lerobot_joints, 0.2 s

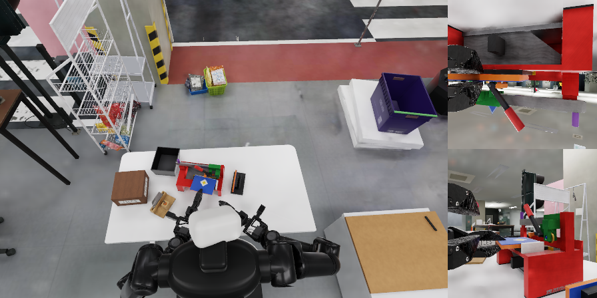R joints -10 -58 66 -118 -124 -13 26, 363 -29 150, 65 76 -1, 0 -1 -100, 29. L joints 10 28 -36 -103 110 -18 -17, 461 81 102, 94 -35 1, 0 2 100, 10. Camera -113 -26 1424, 55 -2 -84, -4 -100 0
{"right_j1.pos": -10.3, "right_j2.pos": -58.3, "right_j3.pos": 65.6, "right_j4.pos": -117.7, "right_j5.pos": -124.2, "right_j6.pos": -13.4, "right_j7.pos": 25.9, "right_grip.pos": 32, "left_j1.pos": 9.6, "left_j2.pos": 27.9, "left_j3.pos": -36.1, "left_j4.pos": -102.9, "left_j5.pos": 109.7, "left_j6.pos": -17.8, "left_j7.pos": -17.3, "left_grip.pos": 11}

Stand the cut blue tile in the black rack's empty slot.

{"right_j1.pos": -10.3, "right_j2.pos": -58.3, "right_j3.pos": 65.6, "right_j4.pos": -117.7, "right_j5.pos": -124.2, "right_j6.pos": -13.4, "right_j7.pos": 25.9, "right_grip.pos": 32, "left_j1.pos": 7.9, "left_j2.pos": 41.7, "left_j3.pos": -32.5, "left_j4.pos": -102.4, "left_j5.pos": 118.7, "left_j6.pos": -1.6, "left_j7.pos": -21.4, "left_grip.pos": 0}
